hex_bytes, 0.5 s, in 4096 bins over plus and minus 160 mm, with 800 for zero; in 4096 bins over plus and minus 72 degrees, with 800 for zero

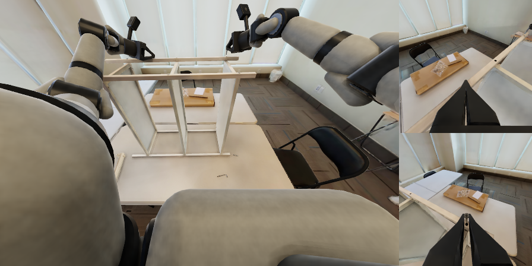R 140 94 669, -46 34 82, 88 1 48, 9. L -235 126 668, 59 40 70, 76 0 -65, 0. Base. Camera 678, 0 71 70, 100 0 0

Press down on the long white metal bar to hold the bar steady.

8018237F17FB802800FFF7F880780B7FE7FC7FEFFF800800800
